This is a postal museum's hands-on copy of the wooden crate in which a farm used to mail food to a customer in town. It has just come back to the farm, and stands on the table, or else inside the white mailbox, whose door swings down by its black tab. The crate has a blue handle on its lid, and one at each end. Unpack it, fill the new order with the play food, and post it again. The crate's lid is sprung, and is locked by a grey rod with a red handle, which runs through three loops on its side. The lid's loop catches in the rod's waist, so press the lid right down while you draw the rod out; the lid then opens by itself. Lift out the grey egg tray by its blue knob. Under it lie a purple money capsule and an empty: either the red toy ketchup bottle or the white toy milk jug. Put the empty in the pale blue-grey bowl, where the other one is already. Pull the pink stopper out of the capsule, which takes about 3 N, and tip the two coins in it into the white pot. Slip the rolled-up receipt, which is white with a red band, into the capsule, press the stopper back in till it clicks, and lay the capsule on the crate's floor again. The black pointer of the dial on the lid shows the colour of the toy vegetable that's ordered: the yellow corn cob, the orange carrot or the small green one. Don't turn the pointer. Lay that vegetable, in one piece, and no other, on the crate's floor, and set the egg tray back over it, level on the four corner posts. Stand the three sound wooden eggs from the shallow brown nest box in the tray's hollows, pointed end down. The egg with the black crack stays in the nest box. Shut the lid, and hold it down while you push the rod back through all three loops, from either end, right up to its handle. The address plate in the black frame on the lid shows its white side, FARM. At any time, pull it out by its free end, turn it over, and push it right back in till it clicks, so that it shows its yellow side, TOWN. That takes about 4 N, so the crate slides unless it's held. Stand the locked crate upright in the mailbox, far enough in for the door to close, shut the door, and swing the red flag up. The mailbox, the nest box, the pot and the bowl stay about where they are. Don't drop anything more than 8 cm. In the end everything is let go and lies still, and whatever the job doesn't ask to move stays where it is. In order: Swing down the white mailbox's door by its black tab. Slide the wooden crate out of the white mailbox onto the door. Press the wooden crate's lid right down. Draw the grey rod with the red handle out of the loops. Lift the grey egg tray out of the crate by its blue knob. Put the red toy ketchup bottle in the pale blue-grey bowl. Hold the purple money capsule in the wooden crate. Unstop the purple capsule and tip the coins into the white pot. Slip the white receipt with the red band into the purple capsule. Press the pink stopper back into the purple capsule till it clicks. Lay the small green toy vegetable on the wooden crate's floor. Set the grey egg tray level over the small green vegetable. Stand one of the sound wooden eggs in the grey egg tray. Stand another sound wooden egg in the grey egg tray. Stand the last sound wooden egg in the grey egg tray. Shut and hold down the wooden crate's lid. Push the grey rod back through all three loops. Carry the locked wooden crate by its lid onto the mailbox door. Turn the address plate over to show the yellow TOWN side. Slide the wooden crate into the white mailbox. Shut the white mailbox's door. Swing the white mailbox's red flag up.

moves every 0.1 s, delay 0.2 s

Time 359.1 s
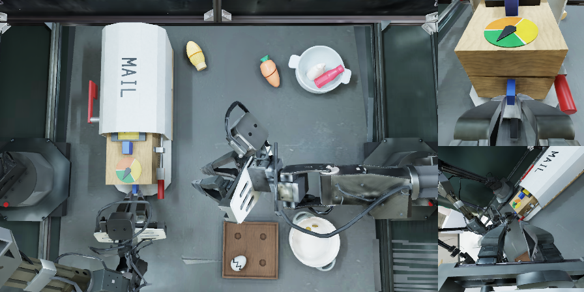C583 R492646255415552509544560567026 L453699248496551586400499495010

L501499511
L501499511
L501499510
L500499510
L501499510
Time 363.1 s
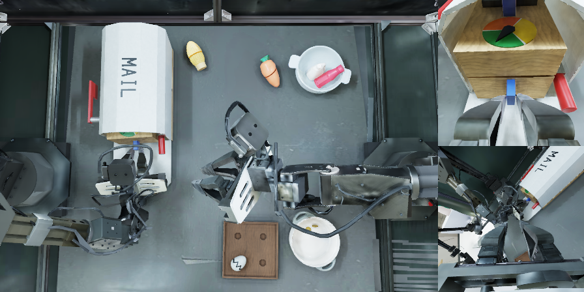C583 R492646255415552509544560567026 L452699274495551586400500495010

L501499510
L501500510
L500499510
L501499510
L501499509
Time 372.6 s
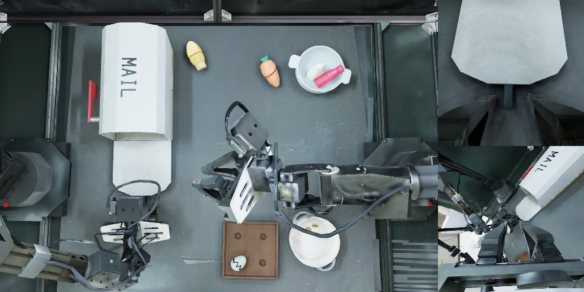C583 R492646255415552509544560567026 L455711240498579562400499497035

L500501500500500500490
L500502500500501500490
L500501500500500500475
L500500500500500500480
L500500500501500500490
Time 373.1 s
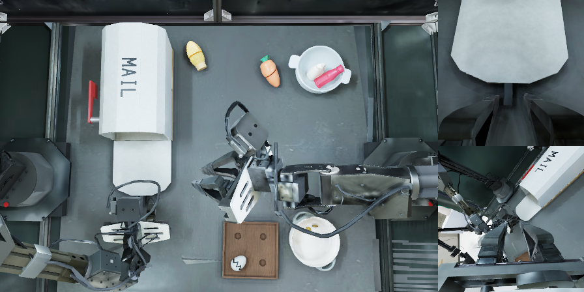C583 R492646255415552509544560567026 L455712240498579561400499497022

hold
hold
hold
L502489501497501500490
L502478501493501500490
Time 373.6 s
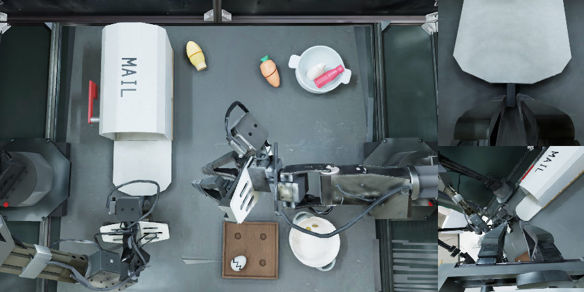C583 R492646255415552509544560567026 L454712240497579562400499497010

L501467503489500500490
L502460505487500499490
L502458510487500498490
L502458513487500498490
L501460517487499499490
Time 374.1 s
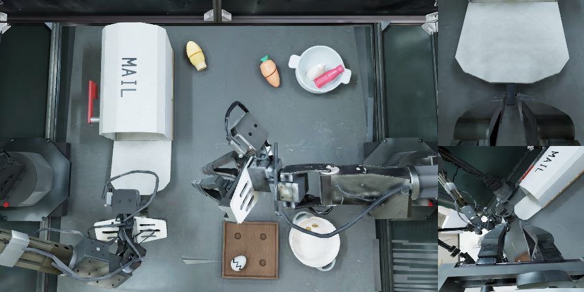C583 R492646255415552509544560567026 L454702241497586551400498498010

L501462520486499499490
L502464524486499499490
L502466527487498499490
L501469531488498499490
L502471534488498498490
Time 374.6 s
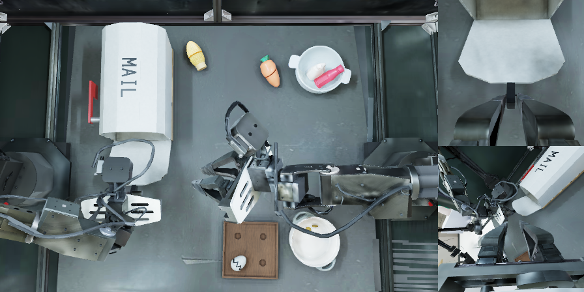C583 R492646255415552509544560567026 L454685248498596529400498499010

L502474538487498499490
L502477541488498499490
L502482541489498499490
L502486538491497499490
L502491530495497499490
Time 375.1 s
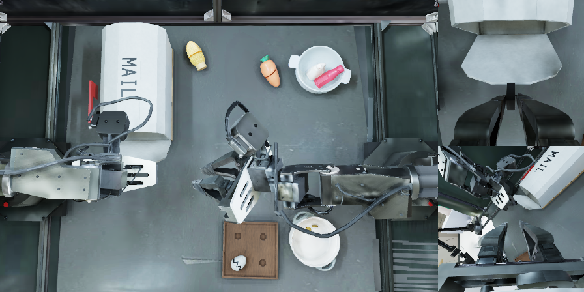C583 R492646255415552509544560567026 L454675259498599510400498500010

L502494525497498499490
L502496522497499499490
L502497523
L502498521498499500490
L502499516
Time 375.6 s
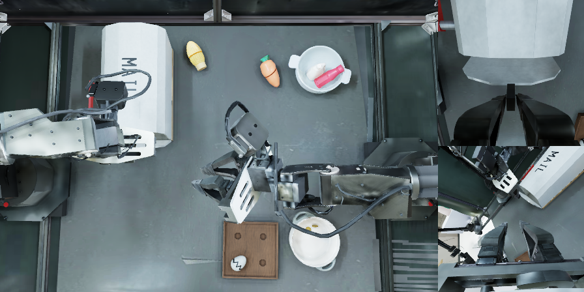C583 R492646255415552509544560567026 L454672268499600500400499499010

L502500515
L502500516500499500490
L502500517499499500490
L502501516
L503500516499499499490
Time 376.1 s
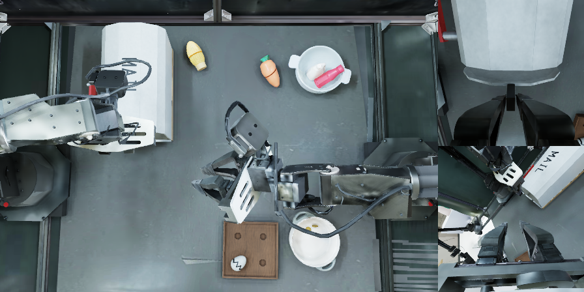C583 R492646255415552509544560567026 L454671272499600496400499499010

L503501514
L502501511
L503502509
L503502508
L502502508
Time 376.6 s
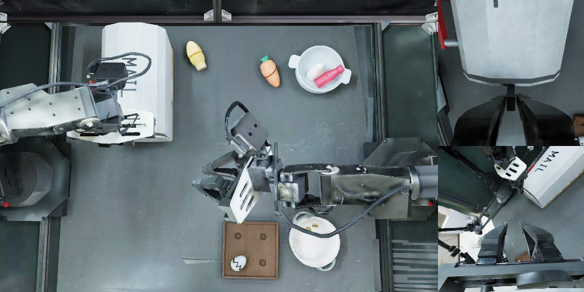C583 R492646255415552509544560567026 L454671274499600494400499499010

L503502508
L503502508
L503502508
L503502508502499500504
L503500511502499500490
L503499513
L503499514
L503498515
L503498514
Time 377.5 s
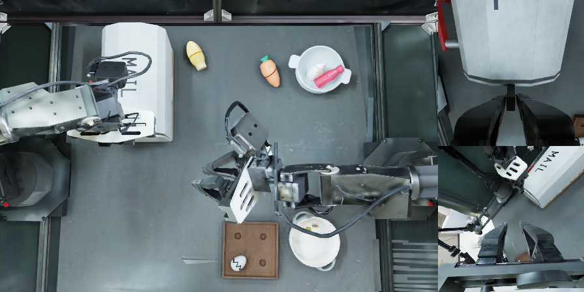C583 R492646255415552509544560567026 L454670275498600494400498499010

L503499512
L502499510
L503499510
L500500500500500500490
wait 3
L501501501500500500522
L501501501500500500522
L501500501500500500517
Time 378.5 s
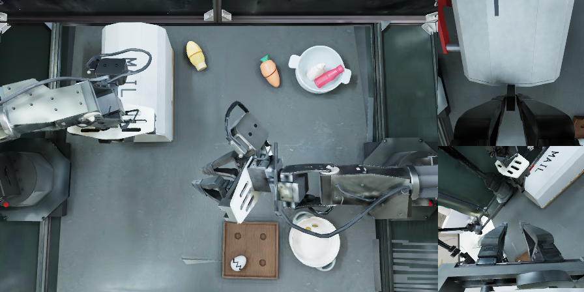C583 R492646255415552509544560567026 L454670276498600494400498499012

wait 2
L501498500
L501498500
L501489499
L501479499
L502473499
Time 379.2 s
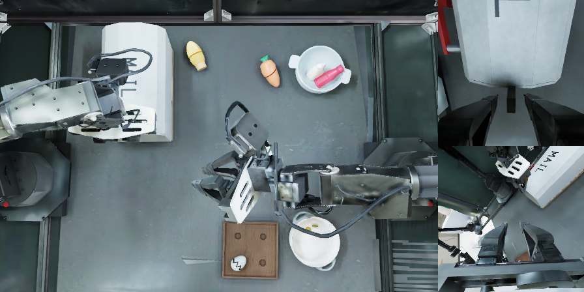C583 R492646255415552509544560567026 L453671276496600494400496499031

L502472501501500497500
L498478506502500496500
L494483511503500496500
L488492519504500495500
L485500524505500495500
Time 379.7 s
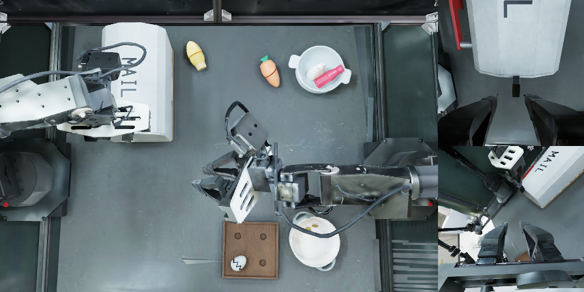C583 R492646255415552509544560567026 L451663277497600495400497498031

L480506528506499494495
L477510530507500495495
L476511532507500495500
L484507521505500496500
L484508521505500496500
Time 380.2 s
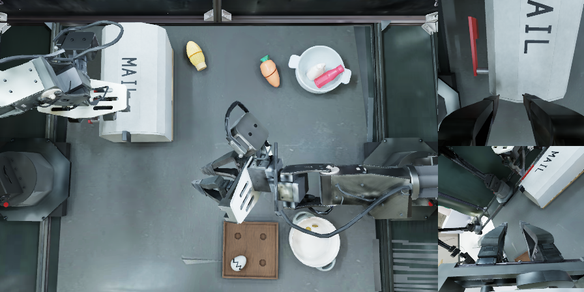C583 R492646255415552509544560567026 L444664288504600503400504498027

L481509524506501496500
L482509525505500496500
L482508524505499496495
L483509523505500496495
L484512521505500496500
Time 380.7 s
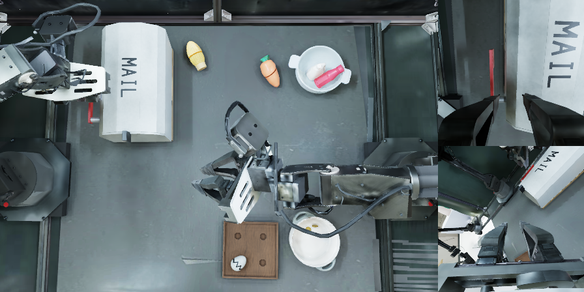C583 R492646255415552509544560567026 L434669299509599511400509497025

L487513518504500497500
L493511512503500497500
L497511506
L500511502
L502511501
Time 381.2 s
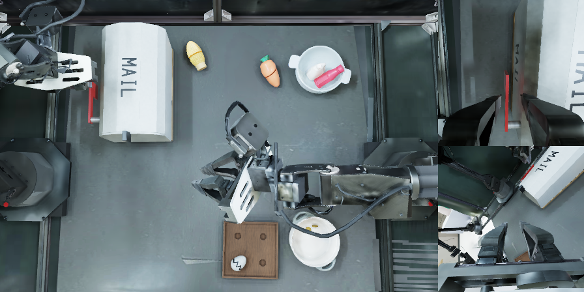C583 R492646255415552509544560567026 L429674306512598516401513497022

L502510501
L502510501
L501508500
L501507501
L501508501
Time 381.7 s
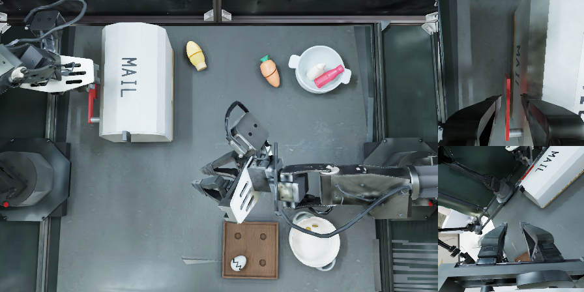C583 R492646255415552509544560567026 L429678306513598517401514497022

L501507501
L501505500
L502502500
L501501501
hold
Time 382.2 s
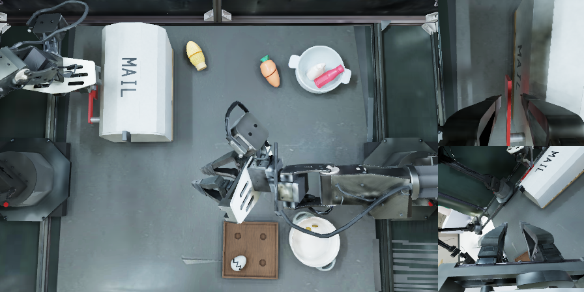C583 R492646255415552509544560567026 L429680306513598517401514497022

L501501500
L501501500
L501501500
L502501501
L502501501
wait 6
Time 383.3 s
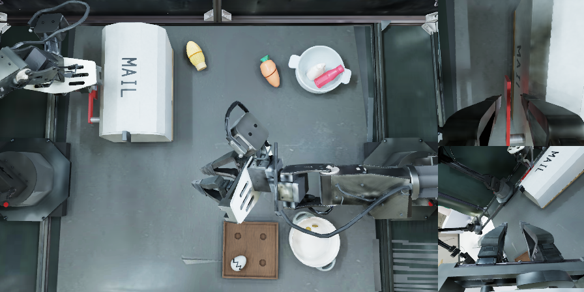C583 R492646255415552509544560567026 L429680306514598517401514498022

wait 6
L500503499
L499506499
L499508499
L499507499
L500507500
L499508499
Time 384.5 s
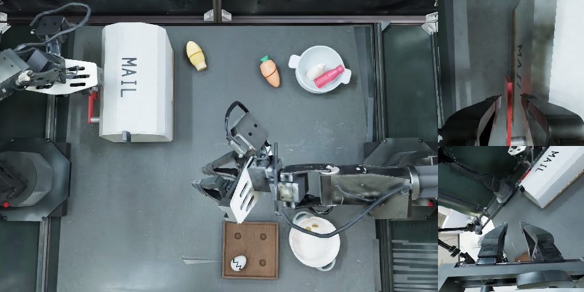C583 R492646255415552509544560567026 L429682306514598517401514498022

L499508500
L499507500
L499507499
L499508499
L499506500
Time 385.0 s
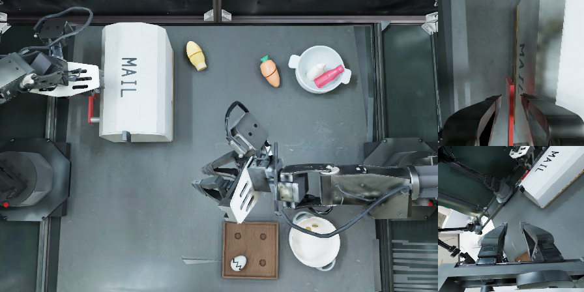C583 R492646255415552509544560567026 L429685306514598517401514498022

L499503500
hold
hold
hold
hold
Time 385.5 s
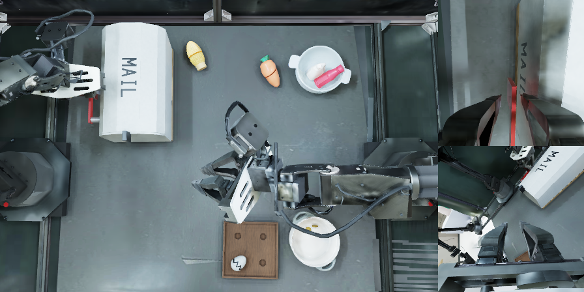C583 R492646255415552509544560567026 L429687305514598517401514498022

L500500501500500500483
L500500500500500500483
L500500500500500500493
hold
hold
hold
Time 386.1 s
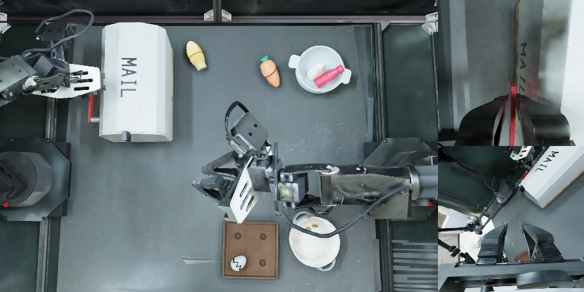C583 R492646255415552509544560567026 L429687305514598517401515498005

L499489499496501501506
L499479497493501501500
L500470493490501500500
L500468488489501500500
L501468482488501499500
L500469478488501499500
L501474473487501500500
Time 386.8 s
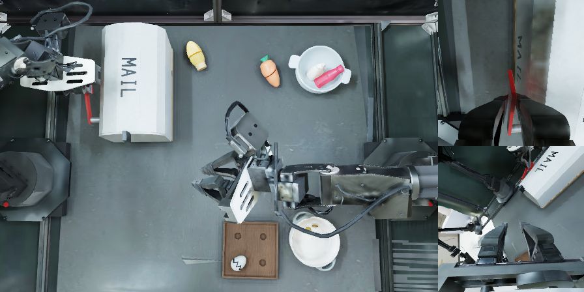C583 R492646255415552509544560567026 L429677303514599504401514498005

L501477469487502500500
L501484473490502500500
L500489478493502500500
L500493484495501500500
L500494487496500500500
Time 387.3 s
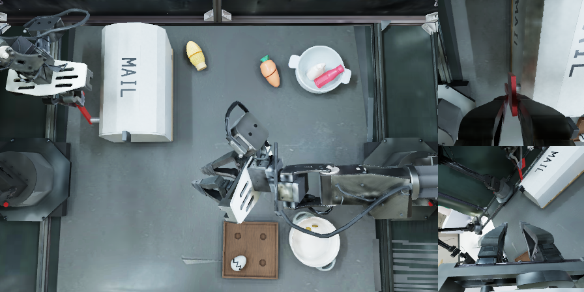C583 R492646255415552509544560567026 L429669292514598489401514499005

L500494488496500500500
L500495490497500500500
L500495490497500500500
L500495489497500500500
L500495489497500500500
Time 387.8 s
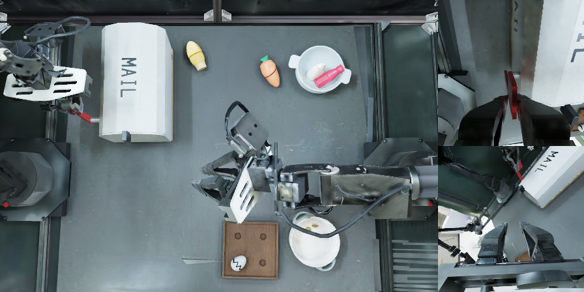C583 R492646255415552509544560567026 L429668289514598484401514498005

L500496492
L500496494
L500496494
L500496494
L500496494
L500496494
L500496494
L500496494
L500496494
L500496494
L500496494
L500496494
L500496494
L500496494
L500496494
L500496494
L500496494
L500496494
L500496494
L500496494
L500496494
L500496494
L500496494
R505500500500500500510 L500496494499501500525
R511500500500500500510 L500496494499501500525
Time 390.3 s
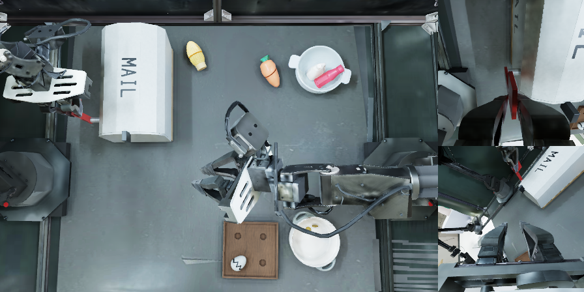C583 R492646255415552509544560567026 L429668288514598483401514498005

R516501499500500500516 L501487495499500499515
R517502500500500499511 L501477497
R518502499500500499516 L499470498
R518503499500500499511 L498468499
R516504499500499499511 L492470500500500499509
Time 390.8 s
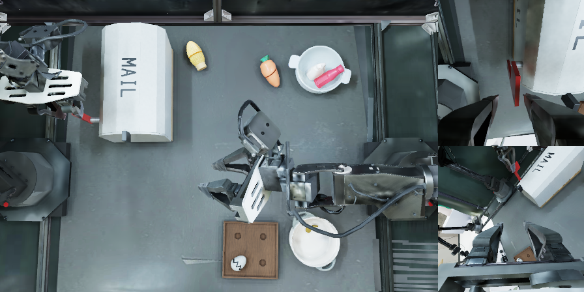C583 R497645256415551509544560567050 L427663286512597481401513499029

R513504499500499499506 L487472501500499499509
R508504498 L482477501500499499517
R504505499 L481480501500500499513
R502504499 L483484501501500499507
R501504499 L489487501
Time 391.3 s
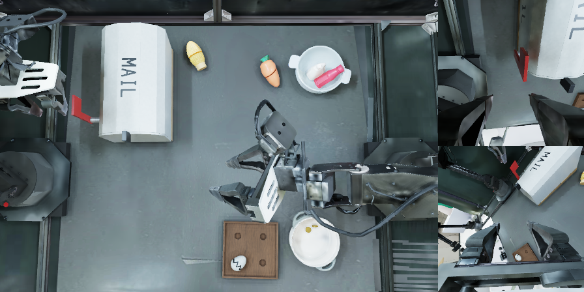C583 R501644256415551509543561567061 L422654286513597481401513499046

R501504499 L492489501501500499509
R501504499 L492490501501500499509
R501504499 L492491501500500499505
R501504499 L494491501
R501504499 L495491501
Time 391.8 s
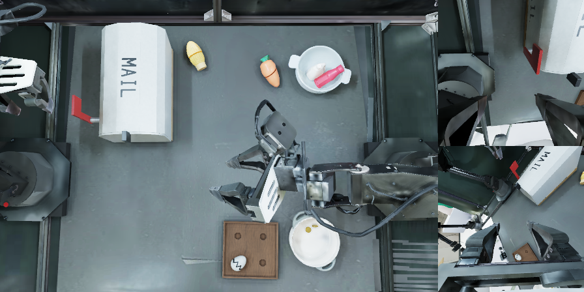C583 R501644256415551509543561567061 L416650286513597481401513499057

R501504499 L497493501
R501504499 L497493501
R501504500 L496492501
R501503499 L497493501
R501503500 L500495502
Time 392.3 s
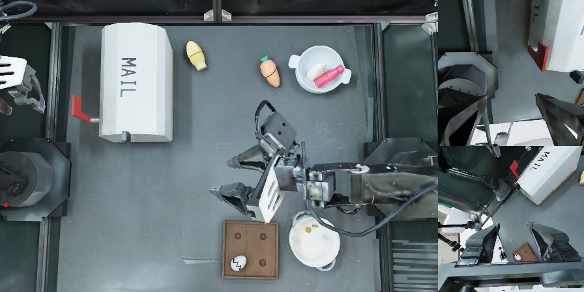C583 R502645256415552509543560567061 L413648286513597481401513499057

R500502499 L502496501
L502496501
L502496501
L502496501
L502496501
L502496501
L502496501
L501498501
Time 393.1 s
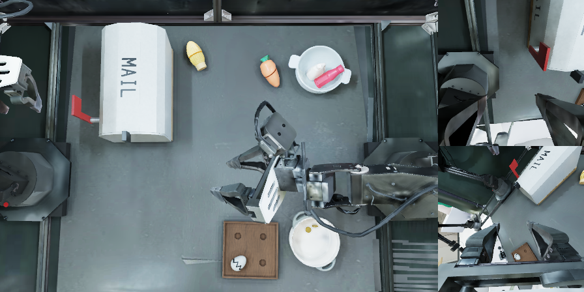C583 R502645255415552509543560567061 L412647286513597481401513498057

hold
hold
hold
hold
hold
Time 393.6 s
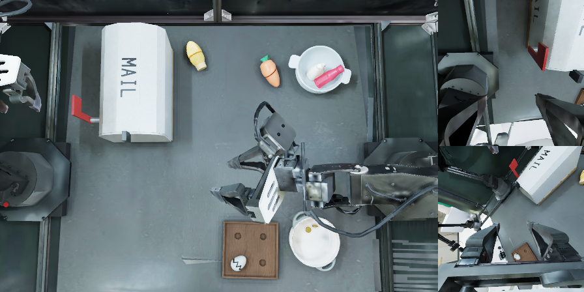C583 R502646255415552509544560567061 L413647286513597482401513499057

hold
hold
hold
hold
hold
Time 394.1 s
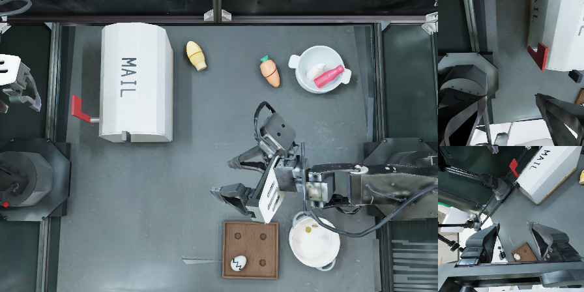C583 R502646255415552509544560567061 L413647286514597482401514499057

hold
hold
hold
hold
hold
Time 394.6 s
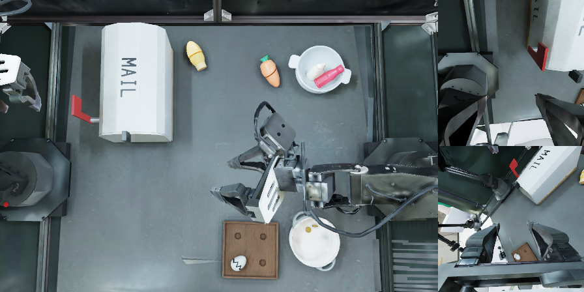C583 R502646255415552509544560567061 L413647286514597481401514499057

done
